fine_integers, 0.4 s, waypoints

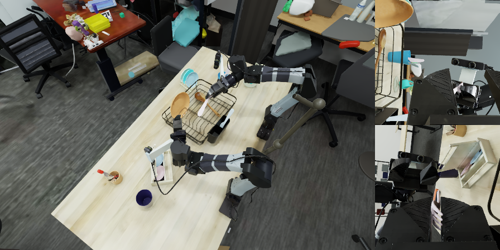R 331 -31 303, 44 86 -24, 16 -34 -93, 10. L 379 158 284, 58 -82 -2, 3 0 100, 47. Camera 63 583 1060, 29 -46 -84, -85 -53 0
33056,-3094,30253,-18442,1560,-5473,958,37932,15771,28405,15275,5008,4610,4724

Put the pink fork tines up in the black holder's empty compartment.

27713,-1395,27877,-23266,-1413,-6250,0,37668,15474,29300,15277,4719,4568,4789
